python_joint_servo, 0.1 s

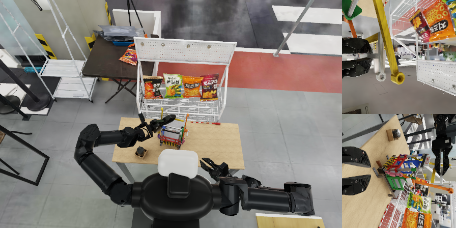R joints -33 -101 101 -138 -39 -25 -19, 267 -185 191, 69 59 -42, 65 -76 -1, 17. L joints 83 129 53 -111 171 -1 -36, 511 4 326, 52 -85 0, 0 0 100, 10. Camera -125 42 1408, 52 -1 -85, 2 -100 3
right.servo_j([-0.584, -1.766, 1.770, -2.417, -0.687, -0.428, -0.339])
right.gripper.move(0.017)
left.servo_j([1.447, 2.245, 0.922, -1.938, 2.987, -0.025, -0.626])
left.gripper.move(0.010)

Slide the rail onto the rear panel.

right.gripper.move(0.018)
left.servo_j([1.507, 2.224, 0.971, -1.948, 2.979, -0.039, -0.609])
left.gripper.move(0.000)
